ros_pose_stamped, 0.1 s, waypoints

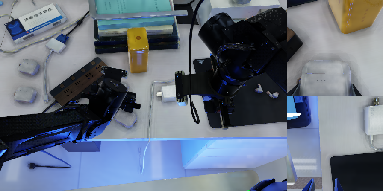R 232 -192 173, -1 7 -100, 100 -10 -1, 24. L 361 25 18, 69 -23 -69, -31 -95 0, 59. Camera 21 -2 688, 43 -7 -90, -11 -99 3
right_pose: {position: {x: 0.2319, y: -0.1918, z: 0.1735}, orientation: {x: -0.740, y: -0.672, z: -0.023, w: 0.030}}
right_gripper: {position: 0.0235}
left_pose: {position: {x: 0.3609, y: 0.0252, z: 0.0178}, orientation: {x: 0.907, y: -0.147, z: 0.389, w: 0.061}}
left_gripper: {position: 0.0592}

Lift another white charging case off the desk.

right_pose: {position: {x: 0.2328, y: -0.1919, z: 0.1734}, orientation: {x: -0.740, y: -0.671, z: -0.022, w: 0.029}}
right_gripper: {position: 0.0223}
left_pose: {position: {x: 0.3626, y: 0.0153, z: 0.0435}, orientation: {x: 0.908, y: -0.148, z: 0.388, w: 0.061}}
left_gripper: {position: 0.0187}
